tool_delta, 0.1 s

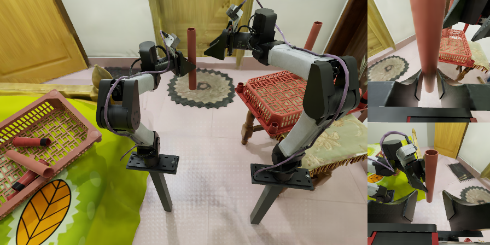R 75 370 727, -93 1 37, 37 2 93, 64. L -1 449 751, 88 0 48, 48 -1 -88, 32. Camera 720, -5 73 68, 100 7 0

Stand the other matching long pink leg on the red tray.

R499501510500500500501 L498499500501499500468
